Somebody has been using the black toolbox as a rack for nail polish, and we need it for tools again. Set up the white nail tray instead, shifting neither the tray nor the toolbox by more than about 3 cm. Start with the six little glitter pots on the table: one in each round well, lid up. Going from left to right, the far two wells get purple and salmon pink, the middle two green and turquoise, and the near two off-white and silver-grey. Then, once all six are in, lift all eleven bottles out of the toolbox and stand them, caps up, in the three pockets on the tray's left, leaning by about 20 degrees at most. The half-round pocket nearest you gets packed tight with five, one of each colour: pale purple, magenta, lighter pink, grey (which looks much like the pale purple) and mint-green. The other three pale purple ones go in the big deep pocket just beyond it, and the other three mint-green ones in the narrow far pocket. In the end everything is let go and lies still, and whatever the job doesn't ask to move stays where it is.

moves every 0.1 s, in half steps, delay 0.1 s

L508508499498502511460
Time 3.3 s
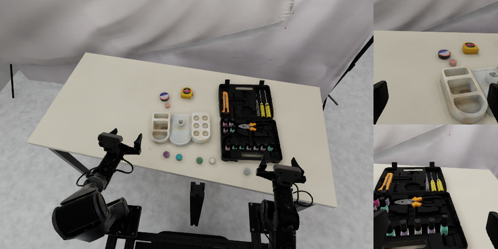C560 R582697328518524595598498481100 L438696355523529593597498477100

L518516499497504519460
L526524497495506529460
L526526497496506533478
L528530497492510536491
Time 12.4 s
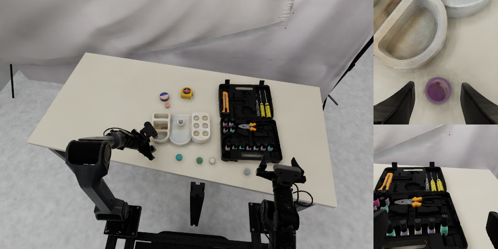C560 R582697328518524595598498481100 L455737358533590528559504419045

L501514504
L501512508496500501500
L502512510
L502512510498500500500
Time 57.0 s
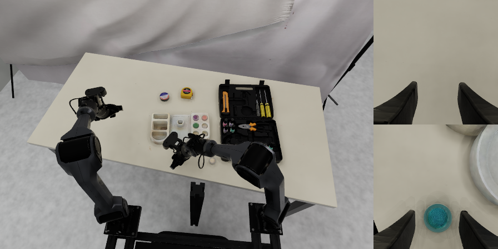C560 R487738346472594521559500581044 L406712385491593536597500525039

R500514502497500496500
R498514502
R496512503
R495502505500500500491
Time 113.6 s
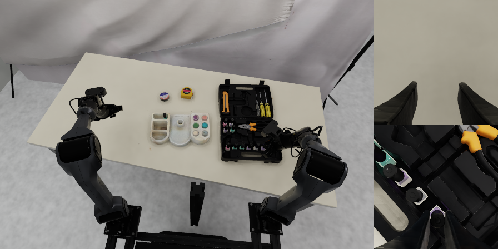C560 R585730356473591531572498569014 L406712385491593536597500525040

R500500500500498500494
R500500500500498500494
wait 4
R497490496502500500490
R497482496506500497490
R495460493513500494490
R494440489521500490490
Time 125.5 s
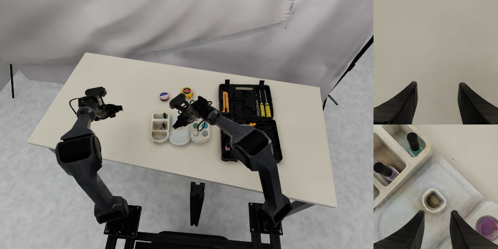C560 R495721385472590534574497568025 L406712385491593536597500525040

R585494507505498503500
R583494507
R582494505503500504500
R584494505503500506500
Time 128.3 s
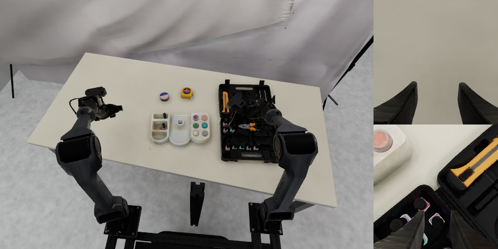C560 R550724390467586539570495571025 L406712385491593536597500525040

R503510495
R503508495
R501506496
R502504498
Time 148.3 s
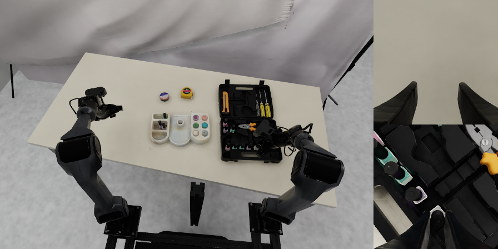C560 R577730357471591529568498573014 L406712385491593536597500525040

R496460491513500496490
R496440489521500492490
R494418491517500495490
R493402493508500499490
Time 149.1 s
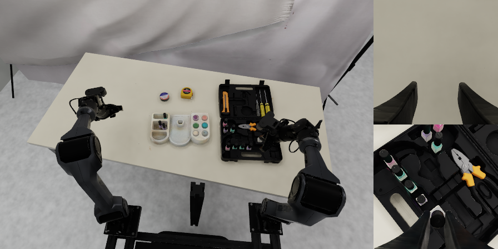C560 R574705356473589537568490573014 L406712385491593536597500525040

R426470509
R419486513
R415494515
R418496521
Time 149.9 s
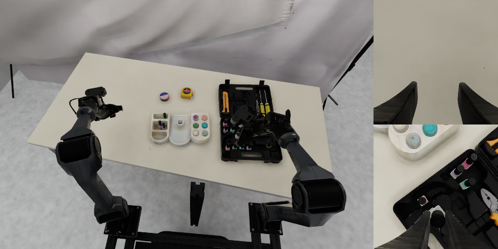C560 R547705359472590533566494575014 L406712385491593536597500525040

R415500526
R415500526505500503490
R413500526
R413500526505500503490
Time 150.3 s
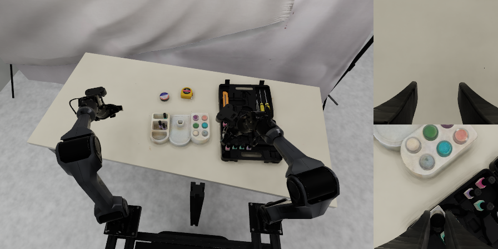C560 R534706361471590532566495575014 L406712385491593536597500525040

R413498526
R413498524503502504490
R411498524
R411498522503500506490
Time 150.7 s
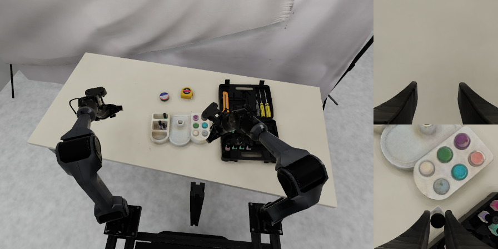C560 R521708364471591531566496575014 L406712385491593536597500525040

R411498522505500505490
R411498522505500505490
R409498523505500503490
R409498523
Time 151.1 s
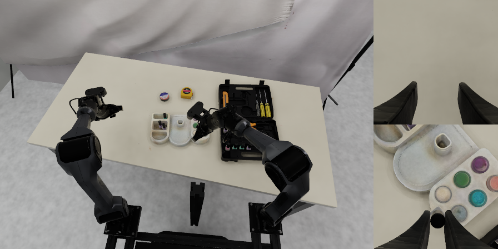C560 R506709366470590530566497575014 L406712385491593536597500525040

R410498520503500504490
R411500516
R411502514501498504490
R411502514
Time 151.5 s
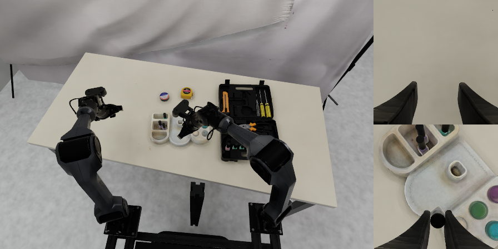C560 R492711369469590530566497575014 L406712385491593536597500525040

R411500514
R415500512
R440496507
R446498506500500502490
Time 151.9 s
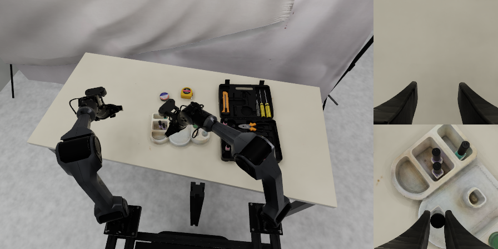C560 R480713371469590530565498576014 L406712385491593536597500525040

R450498507
R448498507
R458496504
R468502502
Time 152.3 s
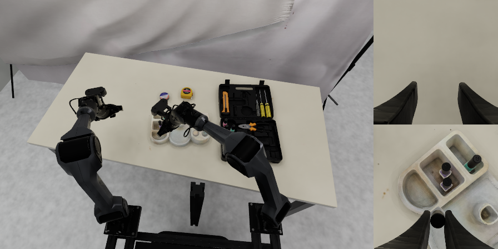C560 R473714373469590529566498575014 L406712385491593536597500525040

R476506502
R480508502
R480506502
R478502504505498505490
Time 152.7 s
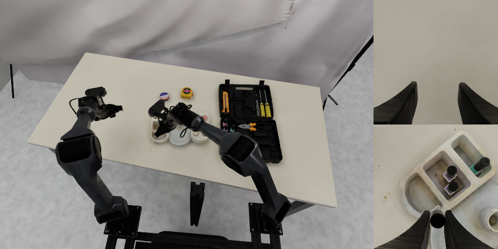C560 R471718373470591528566498575014 L406712385491593536597500525040

R476500504505498505490
R477500506505498507490
R478496504505498505490
R482492503505498505490
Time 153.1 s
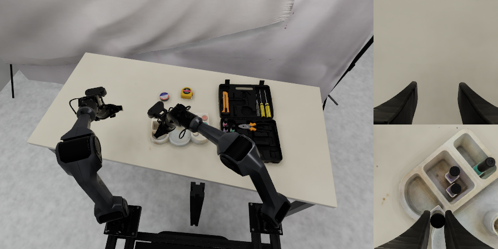C560 R470720373470591528566498575014 L406712385491593536597500525040

R484488501505498505490
R484486501505498505490
R484486501505498505490
R484486501505498505490
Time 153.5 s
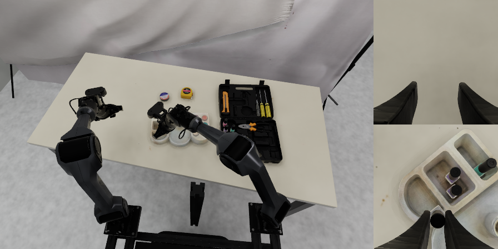C560 R470720373469591529565498576014 L406712385491593536597500525040

R486488501
R492490501
R496492503
R500494502
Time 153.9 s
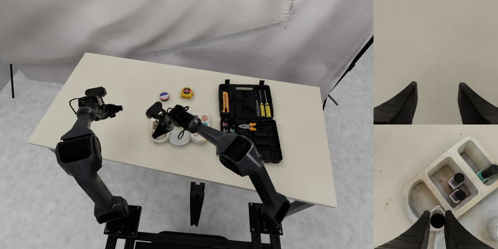C560 R468719373467590530565498576014 L406712385491593536597500525040

R500496500
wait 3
R500504500
R500512498498500498490
R500520498
R500528500495500495490
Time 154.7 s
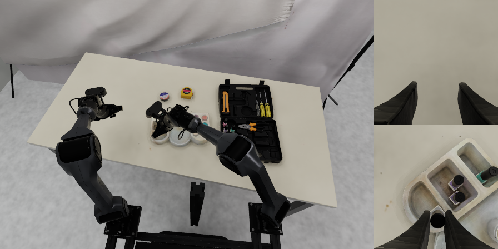C560 R468719373467589530565498576014 L406712385491593536597500525040

R500534500495500495490
R500534498495500495490
R504530497495500495490
R504528499495500495490
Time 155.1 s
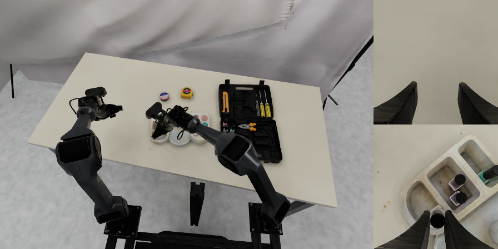C560 R467722374468590529565498576014 L406712385491593536597500525040

R504530501495502495490
R507530503495502495490
R506524501495502495490
R506520501
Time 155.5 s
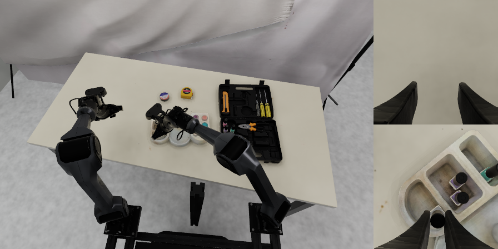C560 R467724374469591528565499576014 L406712385491593536597500525040

R506514501
R508514501
R508514499
R508514499
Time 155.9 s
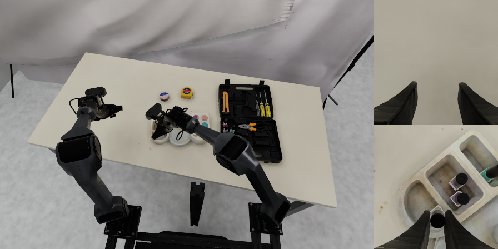C560 R467724374469591528565499576014 L406712385491593536597500525040

R506514499
R504508501
R504504501
hold
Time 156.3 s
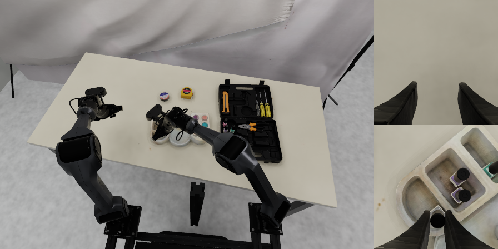C560 R468726374471592527566499576014 L406712385491593536597500525040

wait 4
R500498500500498500514
hold
R500496500
R500494500500500502491
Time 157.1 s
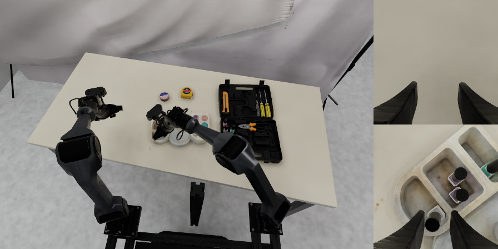C560 R468726374471592527566499575026 L406712385491593536597500525040

R498486498503500504491
R498478498503500504495
R510462500503502504500
R522450500503504504500
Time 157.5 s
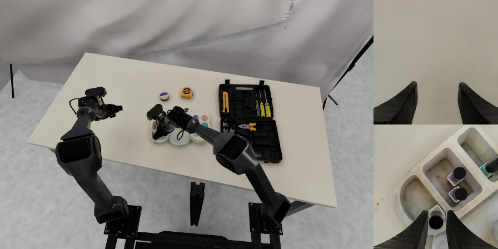C560 R469724374470591528566499575018 L406712385491593536597500525040

R549454501500510502523 L514486497500502500485
R571464501500514500523 L526472495500504500485
R586478501500516498512 L549470489500508500492
R588482502500516500500 L571474487500512500500
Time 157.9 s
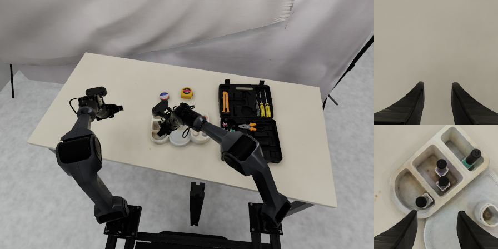C560 R479718374472591529570499571040 L409709384492593536597499524025

R584484503502518502500 L583486485500516500500
R584484505502518502500 L586496480498516500500
R584486505502520502500 L585502478498518500500
R584488505502520502500 L584502479500518502500
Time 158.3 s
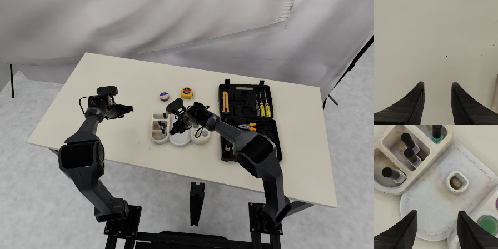C560 R493716374476592532577498563040 L423708382495593536599499514025

R584488505502522502500 L584502481500520502500
R584488505502522502500 L583502485502520502500
R584488503500522502500 L583502485502520500500
R586490503500522502500 L585502485502522500500
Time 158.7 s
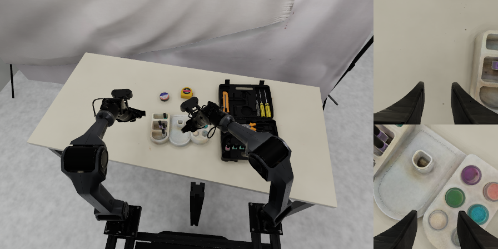C560 R508715375480592534585498553040 L436709379499593536600500503025

R586490503500524502500 L585502485502522500500
R586490503502524502500 L585502485504522501500
R586490503502524502500 L583502485504524501500
R586490505502524500500 L583502485502524502500
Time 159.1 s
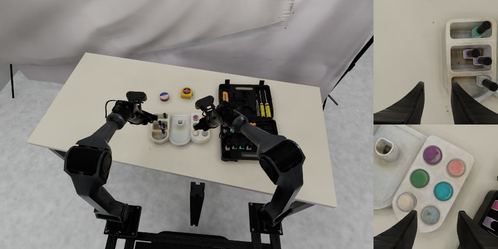C560 R522714375485592536591499541040 L450710376504593536599500489025

R586490505502524500500 L585502485502524500500
R586490503500524500500 L585502485502524500500
R586492501500526500500 L585504485502526500500
R586492501500526500500 L585506486502526500500
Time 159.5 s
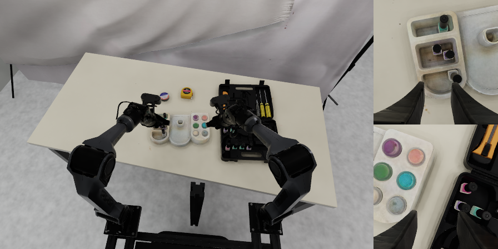C560 R537712376491592538596498528040 L464710373509593535597500475025

R587494498500526500500 L585508488502526500500
R589494498500524500500 L588506490502526500500
R589494498498524500500 L588504490502528500500
R587494498498524500500 L590504490502528500500
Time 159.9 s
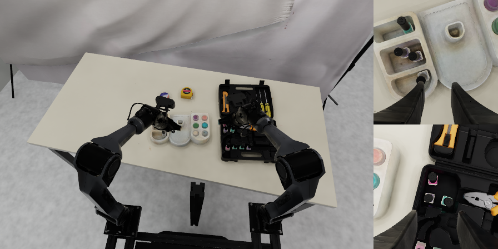C560 R551711377496592539599499513040 L477712371514593534592500462025

R587494496498524500500 L589504488502528500500
R586496494498524500500 L591504485502528500500
R586496494498524500500 L591504485502526500500
R584496495498524500500 L591506485500526500500
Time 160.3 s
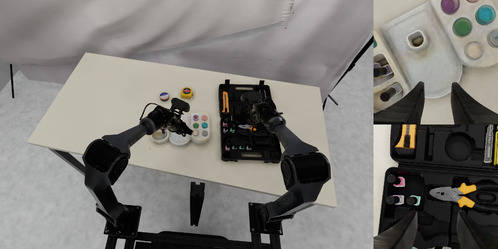C560 R566710377502592540600499498040 L491713369519593532585501448025

R584496495496522501500 L589506484500526498500
R584496495496522501500 L588506482500526500500
R585494497498522500500 L588508480500526500500
R584490501500522500500 L588508480498526500500
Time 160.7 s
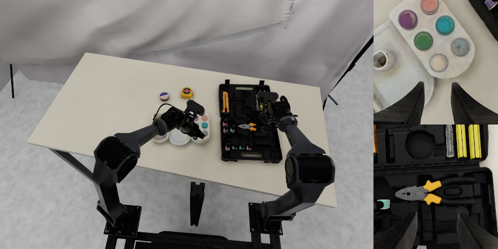C560 R581710376508592537599498484040 L505714367524593530577501436025

R584490503500520500500 L586508480498524500500
R584492503498520502500 L586506480498524500500
R582496503496520503500 L588506480498524500500
R582500503496518503500 L587506478498524500500
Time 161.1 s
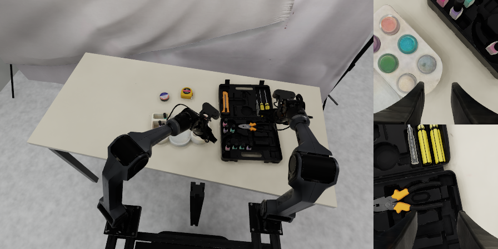C560 R596708377513592537596498472040 L519715364527593526568501426025

R582500503496518503500 L587508478498522500500
R582502503498516502500 L585508478498522500500
R582504503498516502500 L585510478498520500500
R578506504498514502500 L583510477498520500500
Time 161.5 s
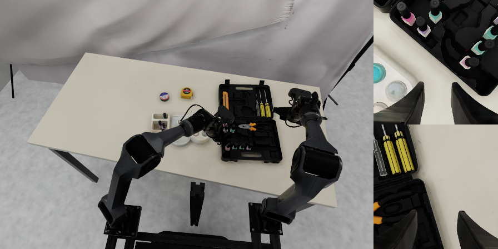C560 R610707377517592535592498462040 L533717362530593522558501419025

R551506503498510502500 L558506481498514500500
R541514503499508504500 L552508482498512500500
R533522504499506504500 L548510485498510500500
R534524506499506504500 L548510487498510500500
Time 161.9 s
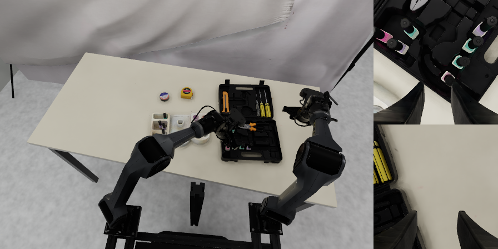C560 R619709376518593533590498456040 L543719360531593520552500415025

R526518507 L538508487498508500500
R514508510 L528510489498506500500
R506502511 L523514490
R502500510 L521514490500504500500
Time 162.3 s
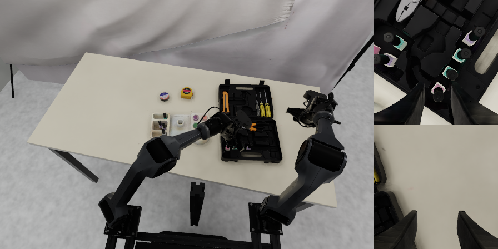C560 R622711376518593531589498455040 L547721359532593519550500413025

R500500510 L519514490
R500500510 L519512490500506498500
R500502510 L519510494
R499500508 L522508496
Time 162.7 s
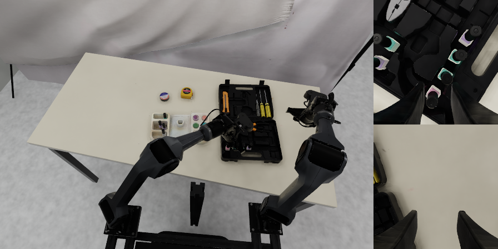C560 R623711377517593532589499455040 L549724358531593517548500412025

R499500504 L520504496
L515500495
L511496496
L510494498
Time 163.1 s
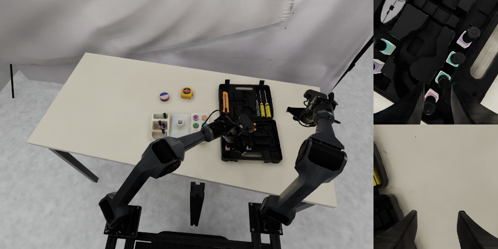C560 R623711377517593532589499455040 L550725358531593517547500412025

L510494498
L509496496
L508496497
L506498497
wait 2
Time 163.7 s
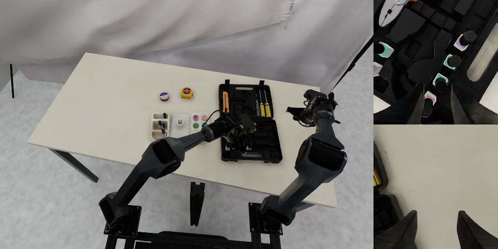C560 R623711377517593532589499455040 L551725358533593517547500412025

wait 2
L500508500500502502500
L502516498
L501514496
L499518496498502502500
L497520496497500505500
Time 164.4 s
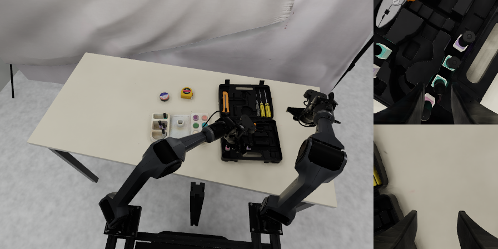C560 R623711377517593532589499455040 L552726357533593517546500411025

L497522496
L496522499
L496520499497500505500
L496518501
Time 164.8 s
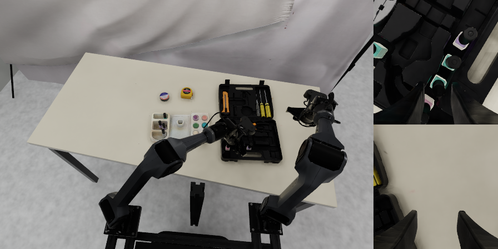C560 R623711377517593532589499455040 L552729357531594516546500411025

L496512501
L494506501
L494502501
L494502501
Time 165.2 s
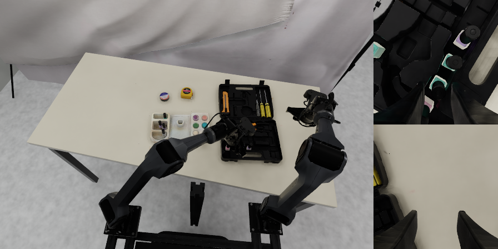C560 R623711377517593532589499455040 L552730357531594516546500411025

L494504501
L494504501498500502481
L494504501498500502481
L494502501498500502492
L496502501498500502493
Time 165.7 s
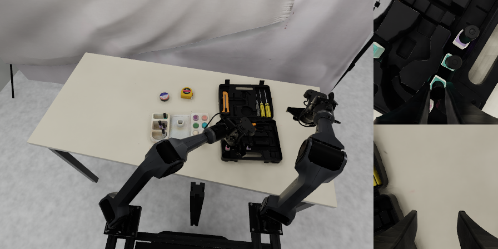C560 R623711377517593532589499455040 L552730357531594515546499411014

L498502498500500502493
hold
hold
L498502502
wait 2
L498492500
L496484501502500498490
L496460499503498495490
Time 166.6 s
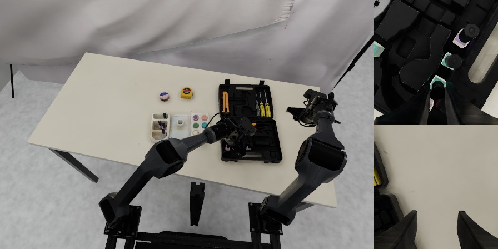C560 R623711377517593532589499455040 L552730357530594515546499411014

L496438499505500493490
L498408500507500493490
L498390502505498495490
L489378506
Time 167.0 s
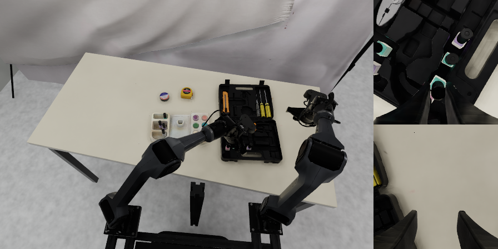C560 R623711377517593532589499455040 L551721357532593516546500411014

L480370512
L461396519504498497490
L446426526
L433462535506500497490
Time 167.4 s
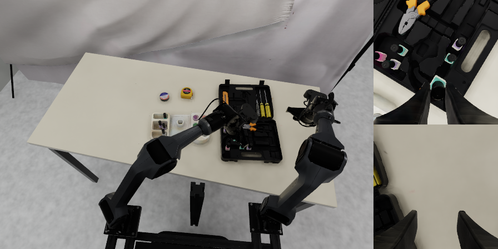C560 R623711377517593532589499455040 L547704360532593518547501412014

L427488534
L427498534
L431496535505500495490
L433494535505500495490
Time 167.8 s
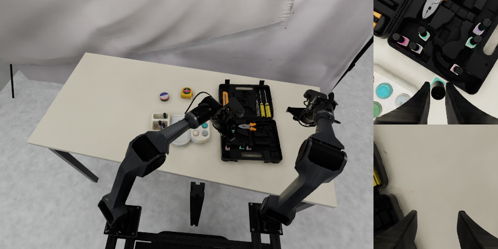C560 R623711377517593532589499455040 L533705365530593519547502412014

L433492535507500495490
L431494535505500495490
L432494537505500495490
L432494537505500495490
